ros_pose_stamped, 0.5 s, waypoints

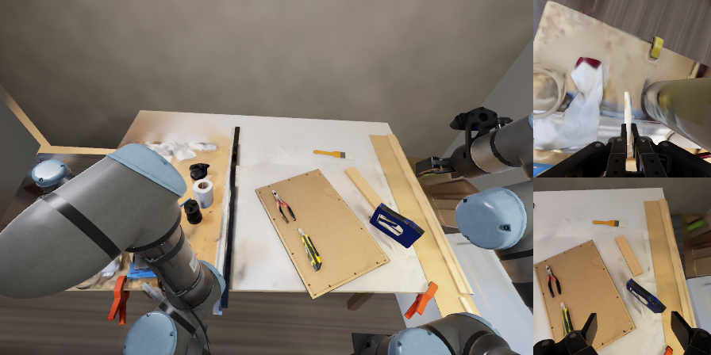R 372 -370 429, 48 -1 -88, 0 -100 1, 88. L 357 668 112, 12 18 -98, 93 34 17, 9. Camera -86 56 899, 66 1 -75, 5 -100 3
right_pose: {position: {x: 0.3717, y: -0.3698, z: 0.4290}, orientation: {x: 0.969, y: 0.002, z: 0.248, w: 0.007}}
right_gripper: {position: 0.0876}
left_pose: {position: {x: 0.3569, y: 0.6678, z: 0.1118}, orientation: {x: -0.566, y: -0.817, z: -0.107, w: 0.003}}
left_gripper: {position: 0.0088}

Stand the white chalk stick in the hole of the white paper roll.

left_pose: {position: {x: 0.3566, y: 0.6690, z: 0.1259}, orientation: {x: -0.528, y: -0.845, z: -0.081, w: -0.034}}
left_gripper: {position: 0.0000}
